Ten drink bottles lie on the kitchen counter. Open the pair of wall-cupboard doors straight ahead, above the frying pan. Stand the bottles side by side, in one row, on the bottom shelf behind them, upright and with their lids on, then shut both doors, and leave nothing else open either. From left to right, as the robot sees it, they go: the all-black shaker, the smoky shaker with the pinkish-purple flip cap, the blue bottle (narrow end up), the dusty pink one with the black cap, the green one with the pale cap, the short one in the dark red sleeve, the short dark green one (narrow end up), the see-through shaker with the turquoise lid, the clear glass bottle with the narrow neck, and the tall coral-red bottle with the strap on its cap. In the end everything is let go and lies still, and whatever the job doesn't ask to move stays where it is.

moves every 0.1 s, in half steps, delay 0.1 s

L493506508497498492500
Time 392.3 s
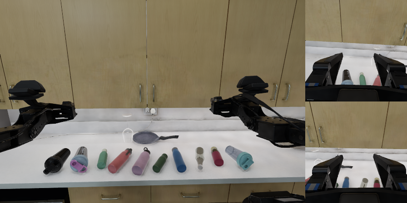C514 R567540402494494600600497506067 L420542390491495599600501509068

L485510513495496486500
L476514522494492477500
L468514528492488475500
L461516535492486469500
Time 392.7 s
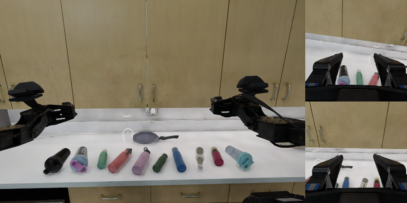C514 R567540402494494600600497506067 L417546393488501599599488512068

L457518539491484463500
L455518541491484461500
L453518541491482461500
L453522543491482463500
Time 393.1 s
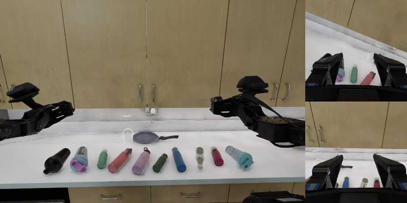C514 R567540402494494600600497506067 L410551400481513597591465523068

L455524543493482463500
L453524543493480461500
L455524543495480462500
L455526543495480462500
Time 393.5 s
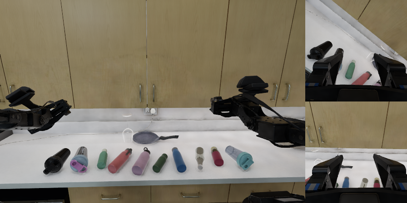C514 R567540402494494600600497506067 L403558408475525593576445535068

L455524543495480464500
L455524543495480466500
L455526545495480464500
L455528545495478464500
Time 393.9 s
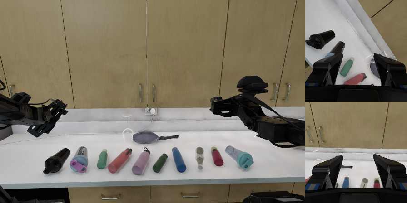C514 R567540402494494600600497506067 L396565414472536589557432545068

L455526543497478466500
L457526543497478466500
L457526545499476466500
L455530545497476466500
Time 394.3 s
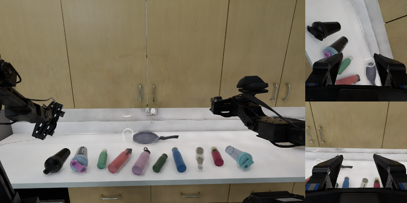C514 R567540402494494600600497506067 L389574423470548582529422556068

L457530545499476466500
L457528545499474466500
L459528545499474466500
L459528545499472466500
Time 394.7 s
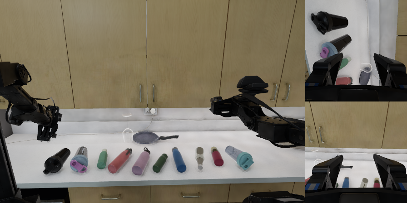C514 R567540402494494600600497506067 L382584430471558576501421561068

L459528545498472468500
L459530545498472472500
L461530545498474474500
L461530545498474476500
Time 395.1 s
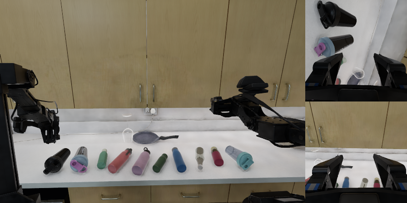C514 R567540402494494600600497506067 L377593437473566570474425561068

L461528545498472474500
L461526545500472474500
L461528545500470472500
L461526545500468472500
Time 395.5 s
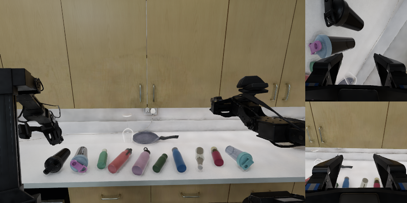C514 R567540402494494600600497506067 L372604445475575561446437556068

L461526545500468472500
L463526545502468472500
L463524543502468474500
L465524544502466474500
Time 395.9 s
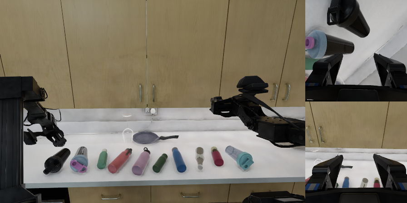C514 R567540402494494600600497506067 L368615451479581555425451544068

L463522543502466474500
L463522543502466474500
L465520544504464474500
L467516542504464476500
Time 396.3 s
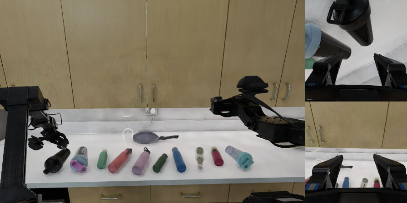C514 R567540402494494600600497506067 L364627457484586548409468527068

L469512540504468478500
L474496530503478488500
L474490524505480490500
L474486526505482490500
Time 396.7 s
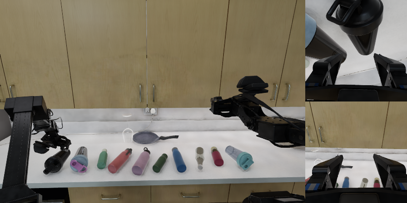C514 R567540402494494600600497506067 L363634461487589544403479512068

L474484524505482490500
L474480520507484492500
L477478518506486494500
L477474518506488494500
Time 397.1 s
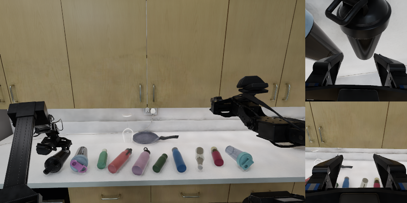C514 R567540402494494600600497506067 L362639463489590543401486504068

L477472516506490496500
L477470516506490496500
L479470516506488496500
L479470518506488496500
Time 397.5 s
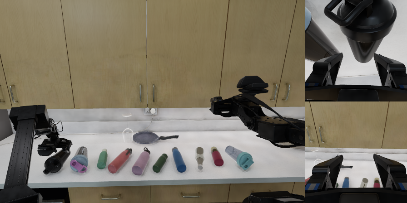C514 R567540402494494600600497506067 L361642465491590542400491498068

L479466514506492498500
L481462511506496502500
L485460511506498502500
L483462509506498502500
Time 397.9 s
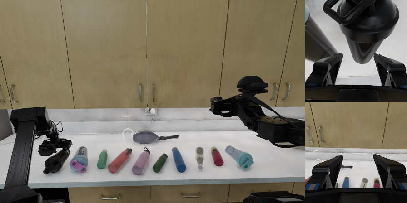C514 R567541402494494600600497506067 L360642465491590542400492495068

L485460511506498502500
L485460511506498502500
L485462509506498502500
L487466507506498502500
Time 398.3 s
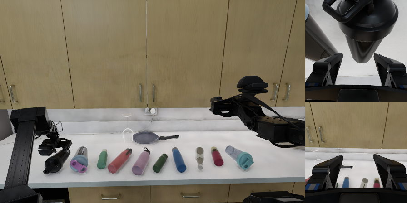C514 R567541402494494600600497506067 L360641465491590542400492495068

L491468507506500502500
L495474508
L500486504
L500496500
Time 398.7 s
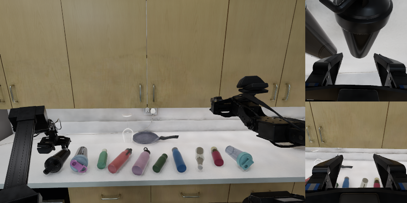C514 R567541402494494600600497506067 L359638466490589544401491494068

hold
hold
hold
L496516506
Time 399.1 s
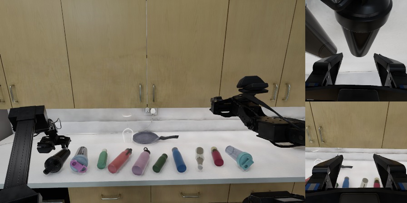C514 R567541402494494600600497506067 L359637467490589544401491495068

L491528511
L491534509
L496548506
L498550506
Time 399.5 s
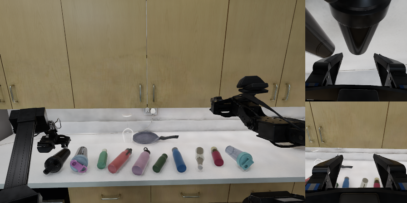C514 R567541402494494600600497506067 L357638469489588546401491494068

L498550506
L500544502
L502540500
L502538502
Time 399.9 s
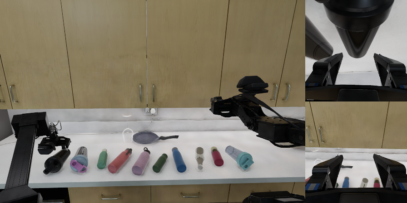C514 R567541402494494600600497506067 L356641471489588546401491495068

L502542502
L504540500
L504538500
L504540500
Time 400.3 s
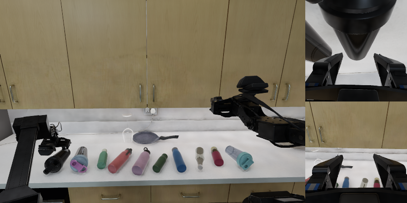C514 R567541402494494600600497506067 L356643472489588546401491495068

L506538498
L506532496
L506528496
L506528494
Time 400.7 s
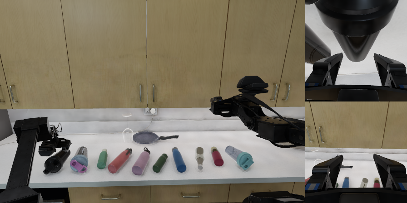C514 R567541402494494600600497506067 L356644472489588546401491495068

L506526496
L506528494
L506520496
L506512498
L506508500
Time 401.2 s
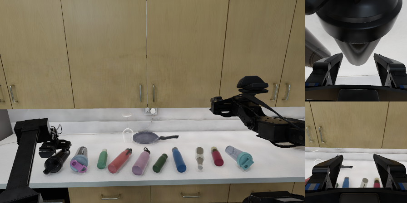C514 R567541402494494600600497506067 L356647471490589544401491494068

L504506500
L504502500
hold
hold
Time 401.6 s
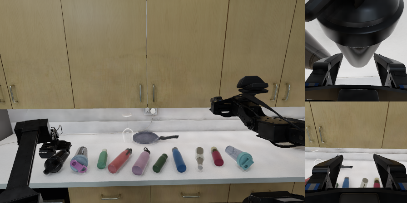C514 R567541402494494600600497506067 L356648471490589544401491494068

L502498500500500500479
L502498500500500500479
L502500500500500500480
L502498500500500500481
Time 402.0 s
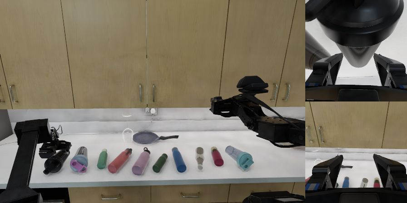C514 R567541402494494600600497506067 L356648471490589544401491494068

L502500500500500500481
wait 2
L502484500
L502468500
L503460484498498500490
L504450474498498502490
L508452467500496504490
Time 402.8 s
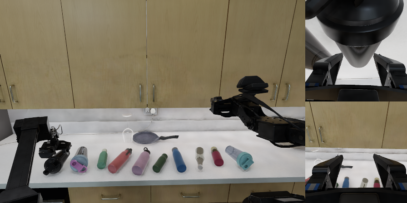C514 R567541402494494600600497506067 L357647468490590541400492494068

L513460463502494504490
L510468475504496504490
L513472483504496502490
L515476485504494502490
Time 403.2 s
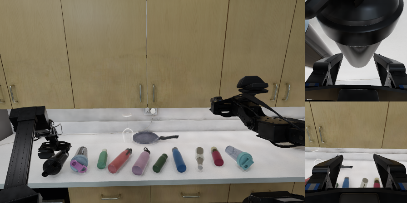C514 R567541402494494600600497506067 L360645461488591540401491491068

L513476489506494502490
L511476493506496502490
L510480497506498502490
L506480498506496502490
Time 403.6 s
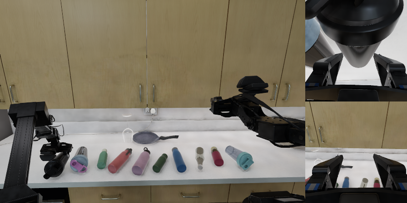C514 R567541402494494600600497506067 L363645458487591540401491487068

L508480501506496502490
L508480501506496502490
L510480501506498500490
L506478504
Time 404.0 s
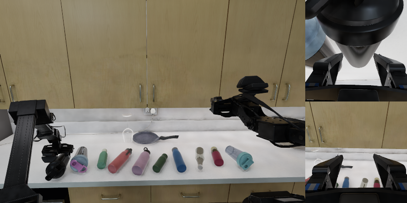C514 R567541402494494600600497506067 L366646456486590541402491485068

L498478506
L498480506
L495478508
L493478508
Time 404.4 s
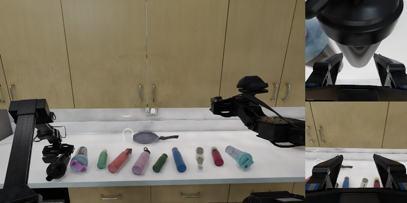C514 R567541402494494600600497506067 L366646456486590541402492484068

L495478508
L494482506
L498490504
L498496502
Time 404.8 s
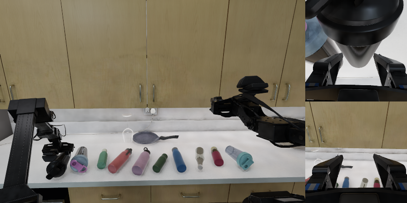C514 R567541402494494600600497506067 L366644457486590542402492484068

hold
L498496502
hold
L498506502
L498514502
L500520502
L500524500
